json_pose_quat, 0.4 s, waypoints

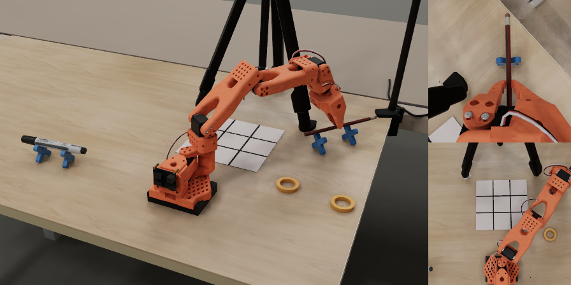R 278 -195 55, 37 -26 -89, -63 -77 -4, 6. Camera -677 -368 565, 78 36 -51, 42 -91 0
{"arm": {"position": [0.278, -0.195, 0.055], "rotation": [0.061, 0.915, -0.331, 0.223], "gripper": 0.006}}

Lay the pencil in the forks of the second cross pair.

{"arm": {"position": [0.280, -0.199, 0.045], "rotation": [0.061, 0.914, -0.331, 0.226], "gripper": 0.000}}
